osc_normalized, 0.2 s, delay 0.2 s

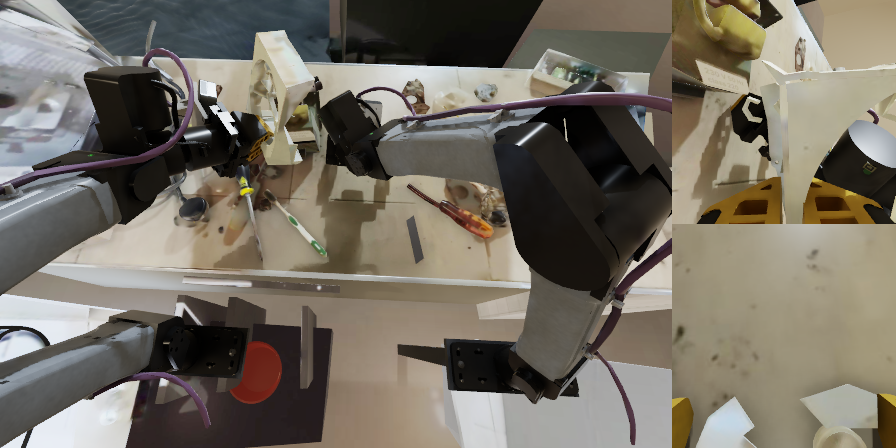R 421 -18 13, 65 -4 -76, -6 -100 0, 89. L 335 150 161, 61 -66 -44, 16 -44 88, 5. Camera 28 18 540, 37 2 -93, 5 -100 0

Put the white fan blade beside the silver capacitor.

[0.001, 0.002, 0.000, 0.000, 0.000, 0.000, -0.60, 0.000, 0.000, 0.000, 0.000, 0.000, 0.000, 1.00]
